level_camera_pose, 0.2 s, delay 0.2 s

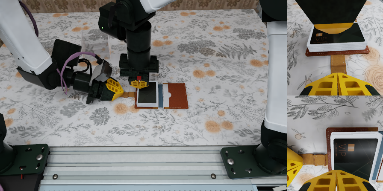R -22 411 377, -3 100 0, 100 3 -3, 0. L -85 444 378, 93 37 -4, -5 2 -100, 0. Camera 457, -2 77 63, 100 2 0
R495603344497600500600503497000 L479611344593537496495502400000

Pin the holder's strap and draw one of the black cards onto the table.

R496604344500600500600500498000 L477614342591541496497498400000
